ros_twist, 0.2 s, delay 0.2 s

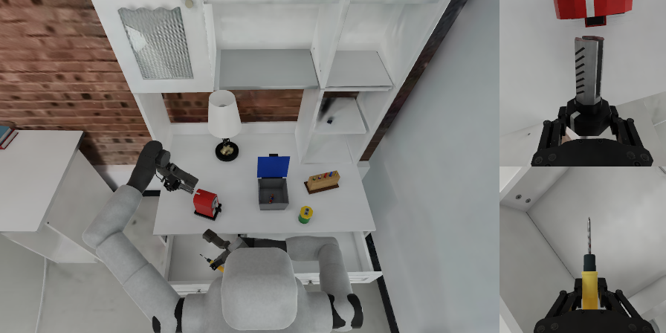R 250 164 -55, 7 46 -89, 77 -59 -25, 20. L 546 332 141, 14 -3 -99, -88 45 -14, 50. Camera -96 25 1195, 57 -2 -82, -2 -100 1

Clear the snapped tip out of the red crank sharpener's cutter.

right_twist: {linear: {x: -0.001, y: 0.002, z: 0.002}, angular: {x: 0.00, y: 0.00, z: 0.00}}
right_gripper: {position: 0.000}
left_twist: {linear: {x: -0.014, y: 0.005, z: -0.030}, angular: {x: 0.04, y: 0.17, z: 0.13}}
left_gripper: {position: 0.009}
